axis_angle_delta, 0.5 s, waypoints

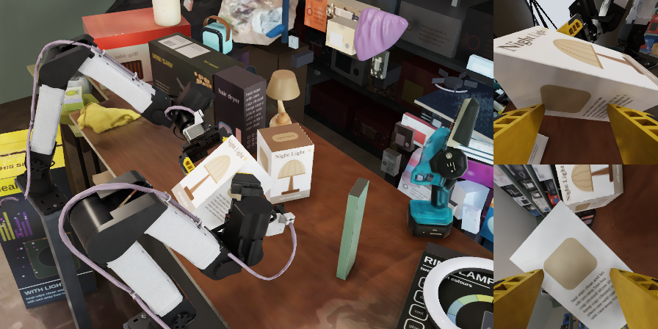R 274 -192 172, 56 82 -10, -20 1 -98, 89. L 308 -65 165, -15 -95 -27, -93 23 -29, 85. Camera -256 -856 884, 52 62 -59, 77 -64 0

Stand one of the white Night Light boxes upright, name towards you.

right position: -1.3 4.8 1.2; rotation: -0.18 -0.78 0.60 27.9; gripper: 8.9
left position: -3.7 1.8 3.1; rotation: -0.26 -0.95 -0.17 26.0; gripper: 8.5
